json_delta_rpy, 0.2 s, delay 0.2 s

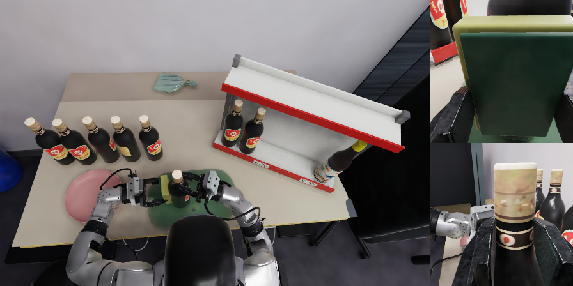R 253 57 211, 26 94 21, 96 -27 0, 28. L 257 103 105, 14 -99 -6, -99 -14 0, 57. Camera 12 15 855, 49 -10 -87, -5 -100 8

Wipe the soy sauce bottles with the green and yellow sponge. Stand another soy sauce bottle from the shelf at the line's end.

{"right": {"position": {"x": -0.2, "y": -1.0, "z": 3.6}, "rotation": {"roll": 0.5, "pitch": -0.5, "yaw": -0.1}, "grip": 0.00}, "left": {"position": {"x": -0.9, "y": 7.8, "z": -7.6}, "rotation": {"roll": 0.4, "pitch": 0.0, "yaw": 0.0}, "grip": 0.19}}
